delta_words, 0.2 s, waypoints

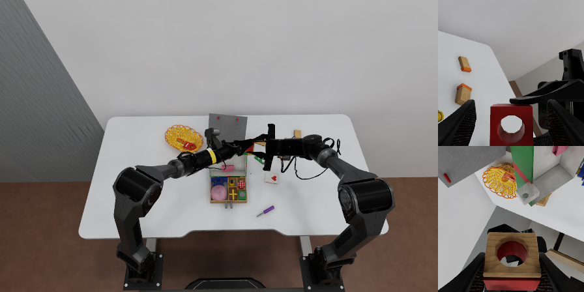R 116 800 513, -79 50 36, -13 43 -89, 36. L 92 796 526, 85 14 50, 40 -80 -44, 60. Camera 1027, 0 84 54, 100 0 0

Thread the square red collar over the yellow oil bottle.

R right 0 close 13 L right 0 tipaway 0 close 38
